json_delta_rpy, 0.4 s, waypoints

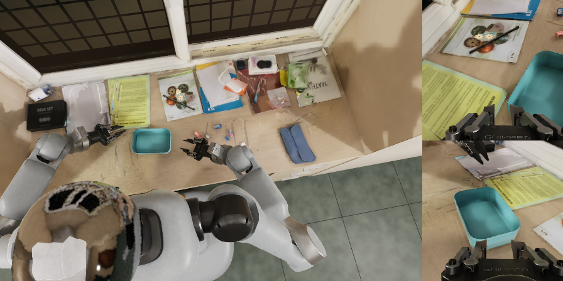R 305 -108 120, 47 69 -56, 85 -53 6, 33. L 420 138 124, 36 -61 -70, -92 -37 -16, 21. Camera 7 -176 1193, 26 -5 -96, -18 -98 0

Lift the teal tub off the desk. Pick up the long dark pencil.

{"right": {"position": {"x": 1.4, "y": 112.4, "z": -32.5}, "rotation": {"roll": -0.8, "pitch": -1.2, "yaw": 21.3}, "grip": 0.32}, "left": {"position": {"x": 71.2, "y": -107.4, "z": -29.9}, "rotation": {"roll": 7.2, "pitch": 2.0, "yaw": -26.9}, "grip": 0.20}}
